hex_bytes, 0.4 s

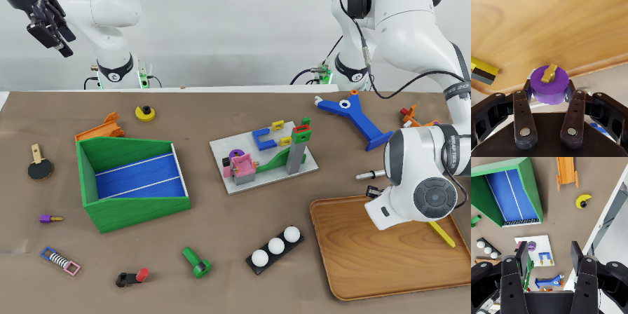R -354 527 669, 33 95 -1, -16 6 99, 54. L 416 840 468, 19 86 47, -94 3 33, 50. Camera 896, 2 82 58, 100 -2 0

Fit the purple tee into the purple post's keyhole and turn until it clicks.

45E77F57B8FF93C25782D560B234E345A9315B5E3C
